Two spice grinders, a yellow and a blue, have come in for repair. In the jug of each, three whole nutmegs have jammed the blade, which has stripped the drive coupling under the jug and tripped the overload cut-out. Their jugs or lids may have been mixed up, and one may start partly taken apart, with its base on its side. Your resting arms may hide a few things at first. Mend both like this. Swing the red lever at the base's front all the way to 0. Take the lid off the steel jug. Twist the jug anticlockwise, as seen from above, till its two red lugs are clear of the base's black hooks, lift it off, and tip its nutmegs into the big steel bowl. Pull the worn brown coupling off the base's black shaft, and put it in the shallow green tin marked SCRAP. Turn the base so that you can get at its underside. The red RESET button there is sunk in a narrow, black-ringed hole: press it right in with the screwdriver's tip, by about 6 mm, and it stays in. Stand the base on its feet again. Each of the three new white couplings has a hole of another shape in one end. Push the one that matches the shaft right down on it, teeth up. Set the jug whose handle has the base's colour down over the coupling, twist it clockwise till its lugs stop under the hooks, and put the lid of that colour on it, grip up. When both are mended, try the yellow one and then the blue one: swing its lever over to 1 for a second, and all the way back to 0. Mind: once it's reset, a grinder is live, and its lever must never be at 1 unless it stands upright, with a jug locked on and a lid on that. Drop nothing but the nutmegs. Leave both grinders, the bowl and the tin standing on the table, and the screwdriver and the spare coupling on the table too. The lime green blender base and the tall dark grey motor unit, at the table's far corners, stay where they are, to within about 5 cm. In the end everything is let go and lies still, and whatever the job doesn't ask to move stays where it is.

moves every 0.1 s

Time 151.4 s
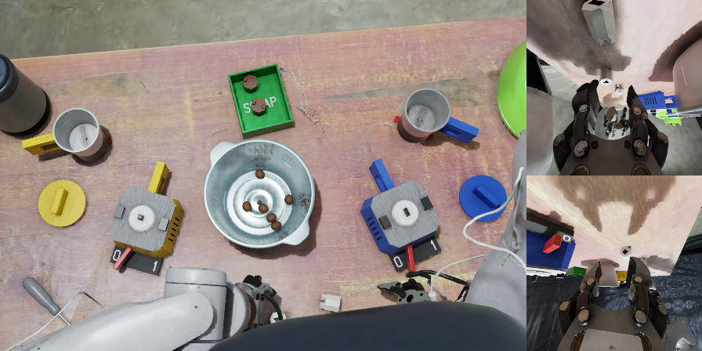C578 R545756256455586525452500412045e573633279 L506757252536593499506498600045e411681219

R522501502500513500500 L535499506501505505500
R520501501499513500500 L533498505500506504500
R514500501500508500500 L521498504500504503500
R512500500500507500500 L516499504500503503500
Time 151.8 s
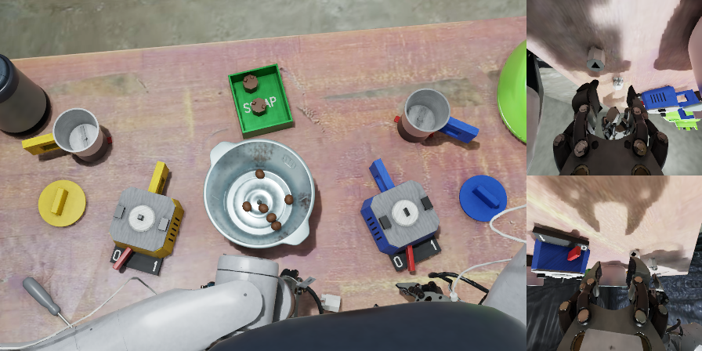C578 R551756257459586531440500420045e581635278 L517757254531595497513499599045e423686225

R512500500500507499500 L515500503500503503500
R511501500500506499500 L516499504500503502500
R508500500500505500500 L512500504
R507500501500504500500 L510500503500502502500
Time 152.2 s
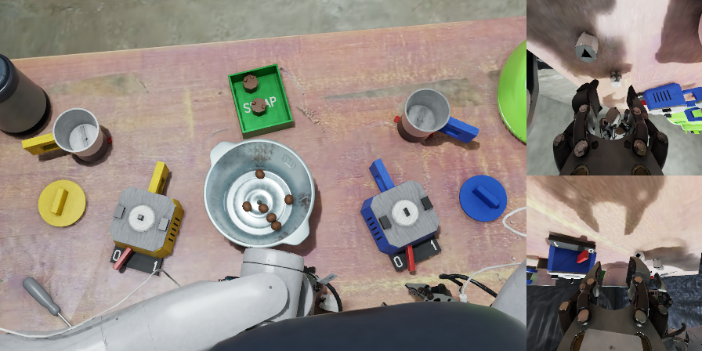C578 R554756257462586534434500425045e584636278 L522757255528596496516500599045e430687228

R507500501500504500500 L508500502
R506500500500503500500 L507499503
R506501500500503500500 L506500503500501501500
R506501500500503500500 L506499502500502502500e508495512
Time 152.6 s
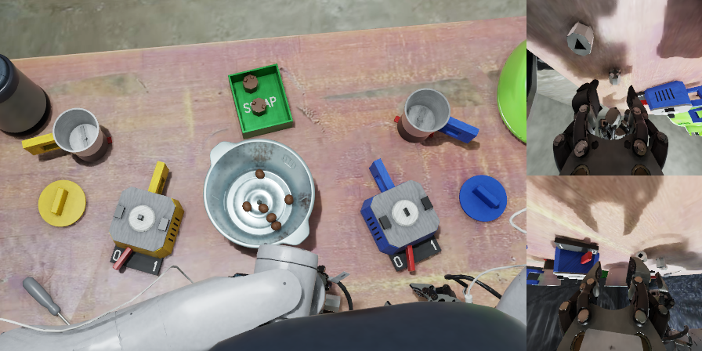C578 R555756257463586535432500427045e586636277 L525757255527596495517500599045e433687230

R506500500500503499500 L506499502e507494513
R505500501 L502500504
R503500501 L500500503
R502500501
